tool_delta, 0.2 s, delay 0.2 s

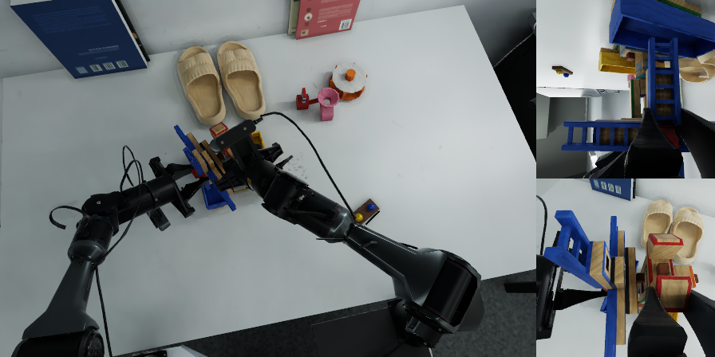R -61 708 265, -39 73 57, 83 1 56, 31. L -149 774 244, 69 51 52, -59 -4 81, 31. Camera 930, 0 96 29, 100 0 0

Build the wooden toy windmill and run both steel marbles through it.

R501499499500501500487 L497501506500500500486
